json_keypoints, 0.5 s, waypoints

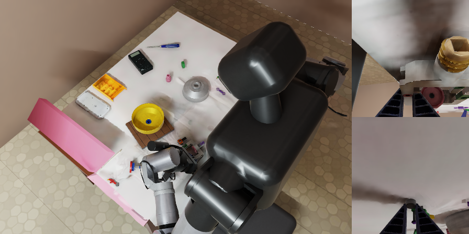R 321 -451 14, 48 17 -86, -27 96 4, 13. L 182 14 18, -14 -53 -84, 97 -26 0, 13. Camera -42 415 1153, 32 -39 -86, -78 -62 -1
{"right": {"points": [263.0, -471.3, 117.7, 325.2, -467.0, 13.8, 316.4, -435.0, 15.2]}, "left": {"points": [199.5, 77.9, 118.6, 198.3, 10.1, 18.2, 166.5, 18.6, 18.2]}}

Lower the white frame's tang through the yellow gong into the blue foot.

{"right": {"points": [271.3, -450.2, 157.3, 333.5, -440.1, 54.7, 326.1, -421.5, 54.0]}, "left": {"points": [217.8, 75.5, 164.6, 219.8, 13.4, 61.5, 200.6, 18.9, 59.7]}}
